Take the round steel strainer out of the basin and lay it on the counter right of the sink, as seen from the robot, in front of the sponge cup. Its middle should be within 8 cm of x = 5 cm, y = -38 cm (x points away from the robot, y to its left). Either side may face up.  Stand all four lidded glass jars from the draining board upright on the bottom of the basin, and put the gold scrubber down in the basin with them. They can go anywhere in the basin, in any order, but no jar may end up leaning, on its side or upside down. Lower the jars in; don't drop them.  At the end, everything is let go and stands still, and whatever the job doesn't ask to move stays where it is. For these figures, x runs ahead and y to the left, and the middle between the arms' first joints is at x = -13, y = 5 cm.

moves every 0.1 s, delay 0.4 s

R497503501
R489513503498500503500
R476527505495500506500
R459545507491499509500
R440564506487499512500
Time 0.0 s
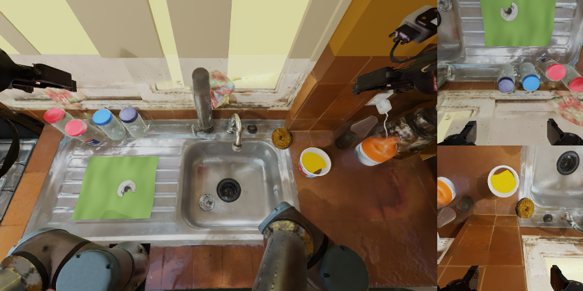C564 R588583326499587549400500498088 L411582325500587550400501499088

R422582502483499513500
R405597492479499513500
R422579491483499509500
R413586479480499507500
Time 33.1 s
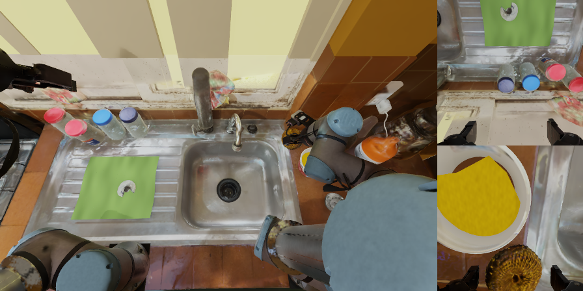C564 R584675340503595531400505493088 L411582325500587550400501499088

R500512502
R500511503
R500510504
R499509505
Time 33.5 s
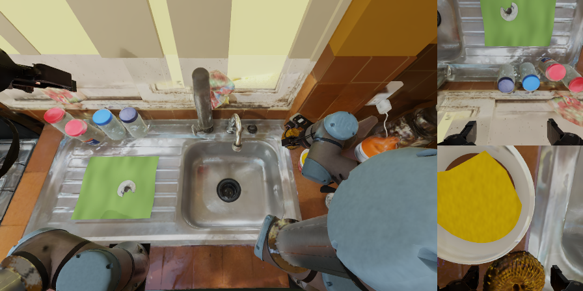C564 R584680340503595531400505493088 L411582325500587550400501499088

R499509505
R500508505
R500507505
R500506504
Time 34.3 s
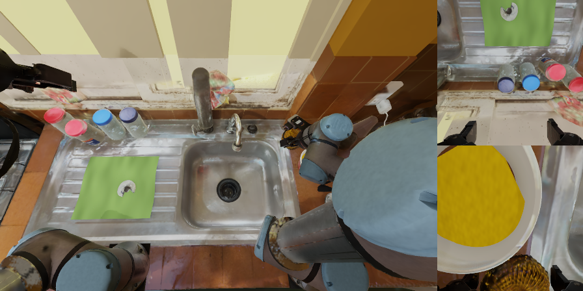C564 R584685342502595531400505493088 L411582325500587550400501499088

R500504503
R500504503
R500504503
R500504503
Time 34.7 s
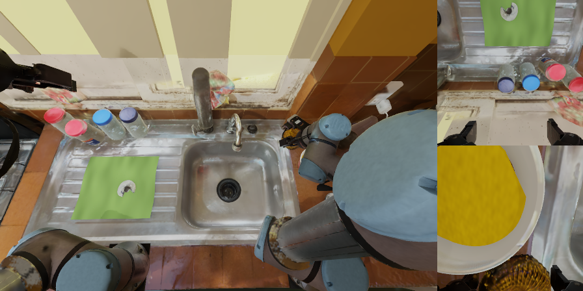C564 R584686342502595531400505493088 L411582325500587550400501499088

R499504502
R499504502
R499504502
R500504502
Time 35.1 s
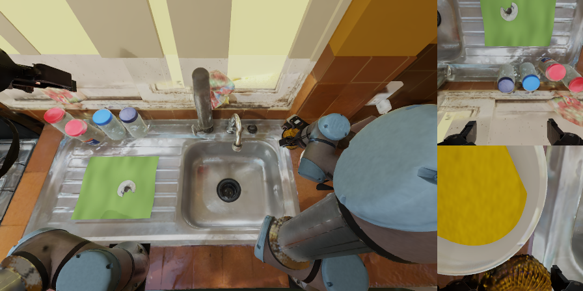C564 R584687343502595531400505493088 L411582325500587550400501499088

R500503502
R500503502
R500502501
hold
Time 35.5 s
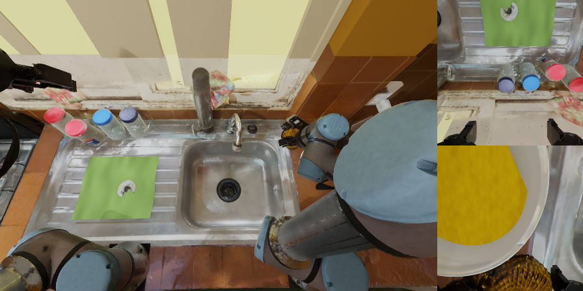C564 R584688344502595531400505493088 L411582325500587550400501499088

hold
hold
R499500501500500500475
R499500501500500500475
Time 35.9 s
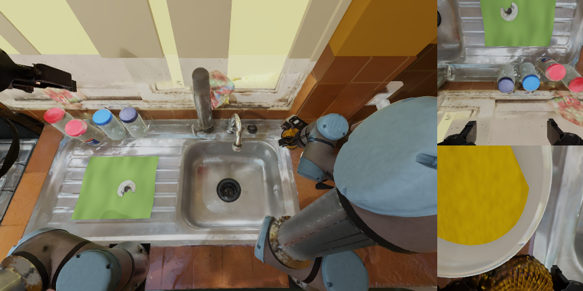C564 R584688344502595531400505493088 L411582325500587550400501499088

R500500501500500500475
hold
R500500500500500500486
R500500500500500500486
